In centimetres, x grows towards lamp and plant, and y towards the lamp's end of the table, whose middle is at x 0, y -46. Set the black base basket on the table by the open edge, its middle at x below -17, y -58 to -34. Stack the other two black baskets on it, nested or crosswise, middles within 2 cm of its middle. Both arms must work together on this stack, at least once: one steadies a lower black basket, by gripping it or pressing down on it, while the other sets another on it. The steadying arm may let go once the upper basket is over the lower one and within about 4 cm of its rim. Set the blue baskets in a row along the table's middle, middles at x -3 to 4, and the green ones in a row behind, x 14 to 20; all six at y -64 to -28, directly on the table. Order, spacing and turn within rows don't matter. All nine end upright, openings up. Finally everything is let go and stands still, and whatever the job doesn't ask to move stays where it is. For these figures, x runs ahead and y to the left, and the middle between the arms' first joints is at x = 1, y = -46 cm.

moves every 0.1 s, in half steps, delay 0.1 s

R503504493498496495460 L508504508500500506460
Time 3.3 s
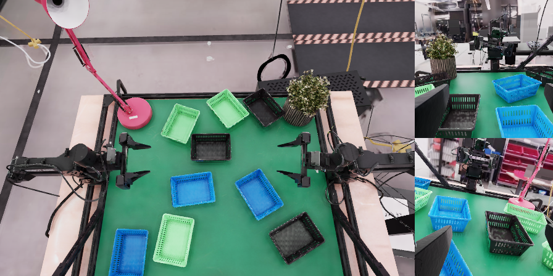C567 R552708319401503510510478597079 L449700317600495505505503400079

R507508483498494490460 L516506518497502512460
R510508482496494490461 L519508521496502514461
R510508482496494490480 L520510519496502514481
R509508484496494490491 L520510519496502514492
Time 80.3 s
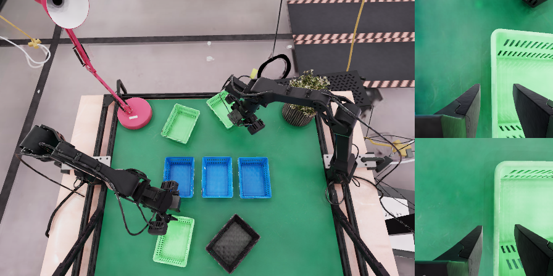C567 R526737370479597507444482581026 L467736276548584474483479404026

R495524502 L507526494
R495522502 L505524493
R498512499500500500473 L503514497500500500473
R498504499500500500473 L500506500499500502473
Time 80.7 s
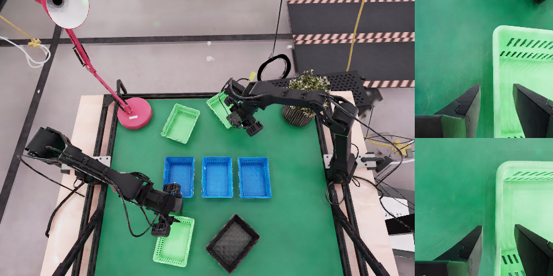C567 R525741370478597507444481581021 L468740275548584474483479404021

R500504500500500500485 L500504500499500502485
R500502500500500500495
R501502498498500499495
L497502501
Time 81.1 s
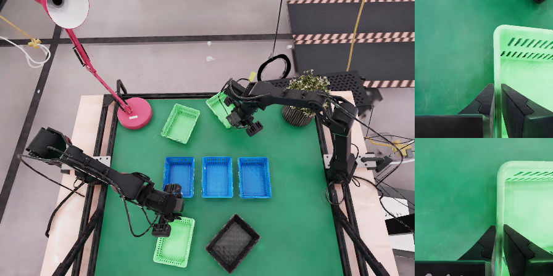C567 R525741370478597508444481581005 L469741275547584473483479404005

R501490498 L497494501
R500478500 L499486502
R500470500 L500480500
R500468500 L501480498
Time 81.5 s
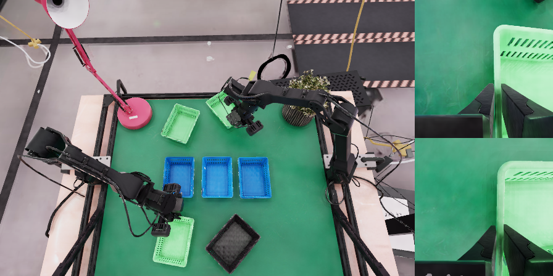C567 R525739370479598507444482581005 L468740275547584473483479404005

R499480502 L501482498
R499492502 L500486500
L500488500
L501488498
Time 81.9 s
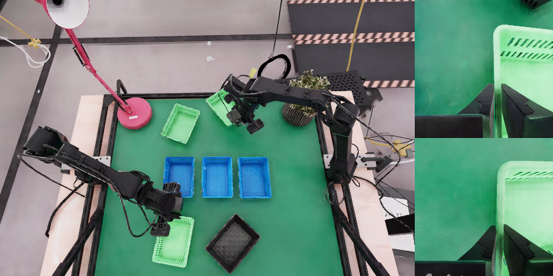C567 R525736370479597507444482581004 L468737275547584473483479404005

L501488498
L500488500
L500488500
L500488500
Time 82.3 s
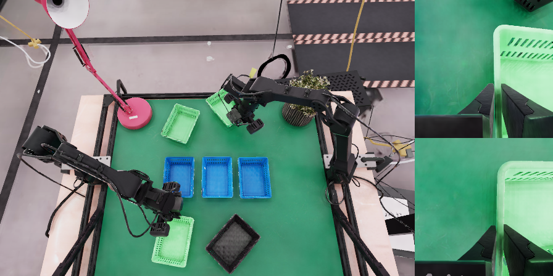C567 R525735370479597507444482581004 L468735275547584473483479404005

L502486501
L502488501
L500488500
L501490498
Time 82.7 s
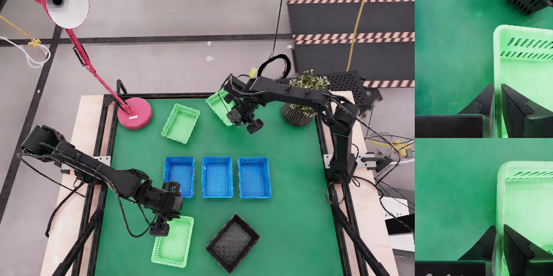C567 R525735370479597507444482581004 L469732275547584474484479404005

L501494498
hold
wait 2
R502500496501502498496 L502488505
R504500491501506498496 L502478510
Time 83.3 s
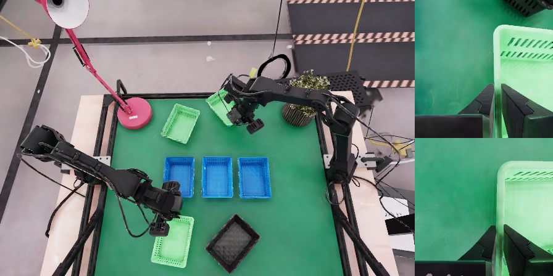C567 R525735370479597507444482581004 L469731275547584474484479404005

R505500489501506498496 L503472512501500498496
R504502491 L502478510
R502500494500504500496 L505486515
R502500494 L508488523500498500496
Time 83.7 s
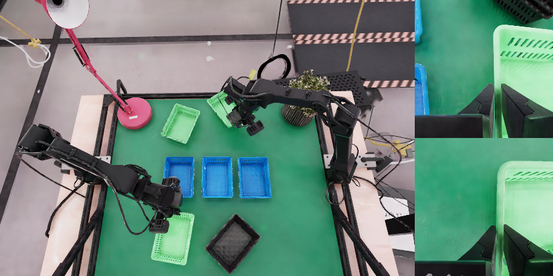C567 R526735368480598508446482582004 L470727278548584474484480403005

R502500494 L511490526
R502500494500502500496 L511490526
R502500494 L509490525
R502500494500504500496 L509490525
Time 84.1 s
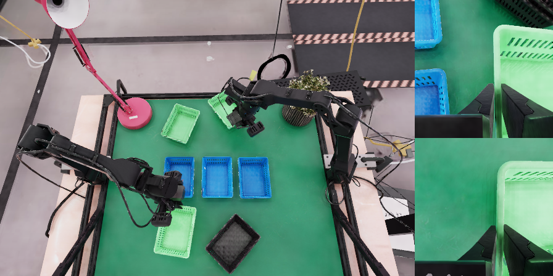C567 R526735367479598508448482583004 L472725283548584475485480403005

R502502494 L509490525500498500496
R502502496 L508490523
R503500493500504500496 L508494523
R506500492500506500496 L511496526
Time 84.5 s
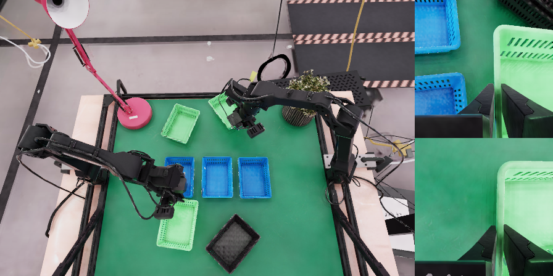C567 R526735366480598508449482584004 L473723288548584475486479403005

R504500491500506500496 L510498528
R504502491500506500496 L510500528500498500496
R504500491 L510498528
R504500491500506500496 L510498528
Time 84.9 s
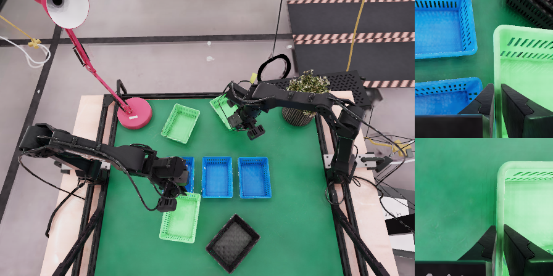C567 R527735364480598509452482586004 L475723294549584476487479403005

R504500491 L511500526
R504500491500506500496 L509500525
R503500493 L509498525
R503500493500506500496 L511500526500498500496
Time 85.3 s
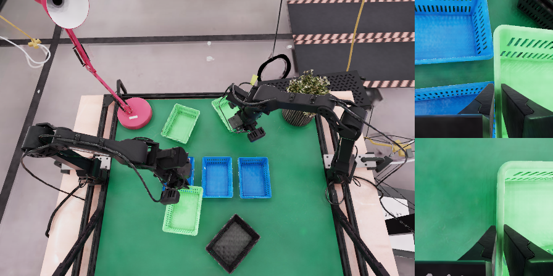C567 R527735363480598510455482587004 L477723299549584476487479403005

R506502492501506498496 L512500529
R505500489500506500496 L510500528
R504500491 L510500528
R504502491500504500496 L510500528
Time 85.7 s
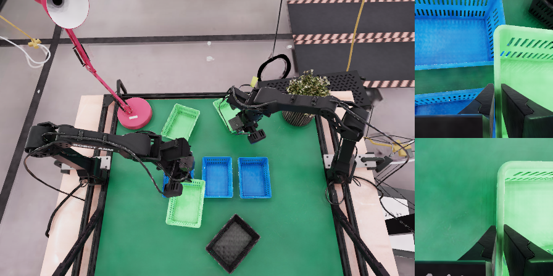C567 R528735361481598511458482589004 L479723305549584476488479403005

R504500491500506500496 L510500528500498500496
R504500491 L509500525
R503502493500506500496 L509502525
R506502492 L511500526
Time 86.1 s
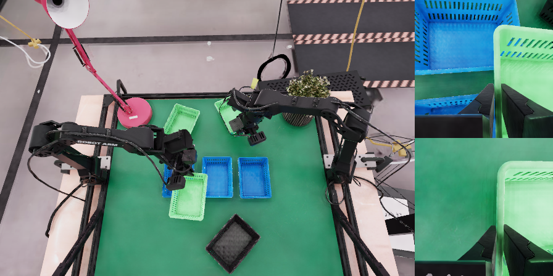C567 R529735359481598511461482590004 L481723310549584477489479403005

R504502491500506500496 L510500528
R504500491 L510500528500498500496
R504500491501506498496 L510500528
R504500491 L511500526
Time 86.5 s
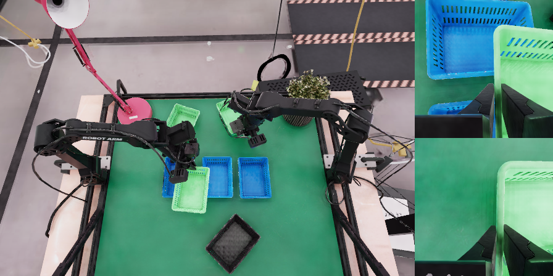C567 R530735358482598512464482591004 L483723316550584477490479403005

R503500493500506500496 L510498528
R506502492 L511498526
R506500492500506500496 L511500526500498500496
R504500491500506500496 L511500526
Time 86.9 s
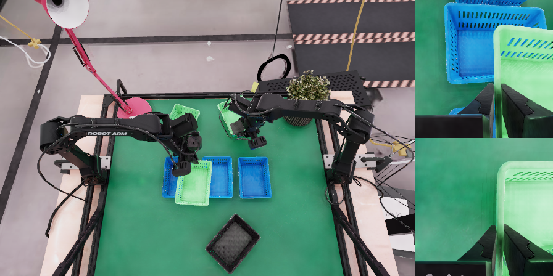C567 R530735356482598513467482593004 L485722322550584477491479403005

R501500492500506500496 L510500528
R506502492 L510500528
R504500491500506500496 L508502527
R506502492 L509500525500498500496
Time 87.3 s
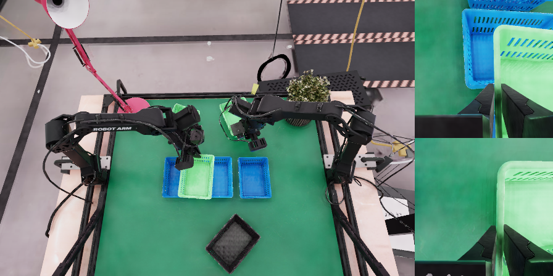C567 R531735355483598514470482594004 L487723327550584478492479403005

R504500491500506500496 L510498528
R506502492 L511500526
R503502493500504500496 L511500526
R503502493500506500496 L511500526
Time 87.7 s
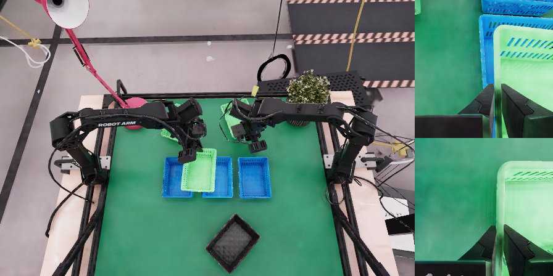C567 R532736353483598514473482595004 L489723333550584478493479403005

R504500491500506500496 L510498528500498500496
R504500491500506500496 L508500527
R506502492 L511500526
R506502492500506500496 L511502526
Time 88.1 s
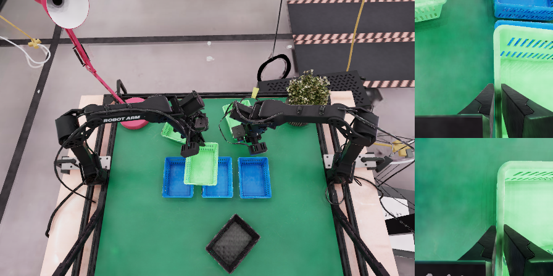C567 R532736351484598515477482596004 L491722338550584479494479402005

R504502491 L511500526
R503502493500506500496 L509498525500498500496
R505502493 L511498526
R503502493500506500496 L510500528
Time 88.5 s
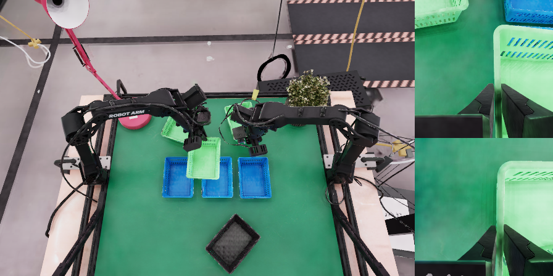C567 R533736350484598515480482596004 L493722343550584479494479402005

R505502493500506500496 L510500528
R504502491500506500496 L510500528500498500496
R504500491 L510500528
R504500491501504498496 L510500528
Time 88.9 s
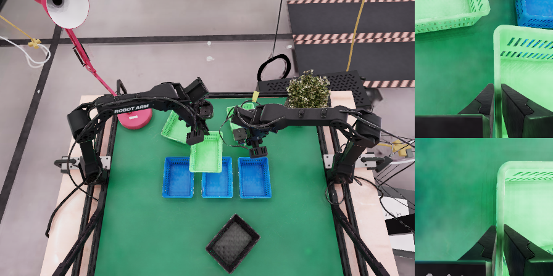C567 R534736348485598516483482597004 L495722349550584480495479402005

R503502493500506500496 L510498528
R506502492500506500496 L511498526
R505502493500506500496 L511500526500498500496
R503502493 L511500526
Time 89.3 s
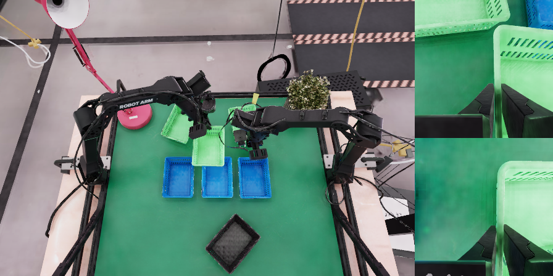C567 R534736347486598517486481597004 L497722354551584480496479402005

R503504493500504500496 L510500528
R506504492500506500496 L511500526
R505504493500506500496 L510500528
R503504493500506500496 L510500528498498499496
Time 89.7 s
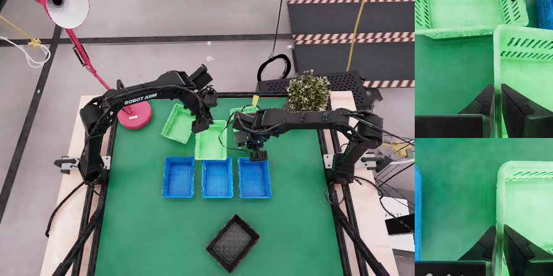C567 R535737345486598517490481598004 L499723361551584480497479402005

R503504493 L510498528
R505504493501504498496 L509498525
R505504493501506498496 L510504524
R503502493 L510508524
